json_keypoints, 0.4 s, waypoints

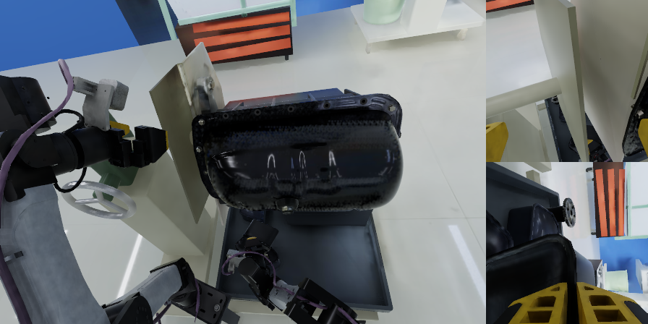R 254 279 206, 77 57 -29, 33 4 95, 7. L 193 360 833, 83 2 -56, 2 -100 1, 94. Camera -13 -15 1122, 51 40 -76, 40 -89 -20
{"right": {"points": [162.0, 210.5, 240.8, 250.0, 278.4, 193.9, 258.7, 279.4, 219.0]}, "left": {"points": [93.3, 358.0, 899.2, 194.4, 302.7, 832.9, 191.8, 417.1, 832.3]}}

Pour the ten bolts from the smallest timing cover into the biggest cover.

{"right": {"points": [149.3, 210.1, 234.8, 242.6, 280.1, 205.0, 245.9, 281.3, 224.7]}, "left": {"points": [93.3, 358.0, 899.2, 194.4, 302.7, 833.0, 191.8, 417.1, 832.4]}}
